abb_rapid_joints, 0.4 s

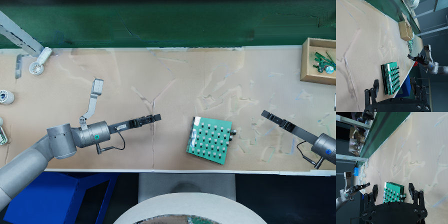R joints -21 98 -43 -111 126 -4 42, 295 -250 105, 58 72 -38, 3 -48 -87, 69. L joints 0 73 43 -114 -110 23 -19, 294 100 114, 30 -88 -36, -15 -42 90, 70. Camera 162 1 853, 20 7 -98, 0 -100 -7
T_ROB_R: MoveAbsJ [-21.2,97.8,-43.3,-110.9,126.1,-4.1,41.7], vmax, fine, tool0;
T_ROB_R: g_MoveTo 69.2;
T_ROB_L: MoveAbsJ [-0.4,73.5,43.5,-114.2,-109.6,23.3,-18.9], vmax, fine, tool0;
T_ROB_L: g_MoveTo 69.6;

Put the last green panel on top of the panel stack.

T_ROB_R: g_MoveTo 70.4;
T_ROB_L: MoveAbsJ [0.8,73.6,43.7,-113.5,-109.1,21.6,-19.4], vmax, fine, tool0;
T_ROB_L: g_MoveTo 70.4;
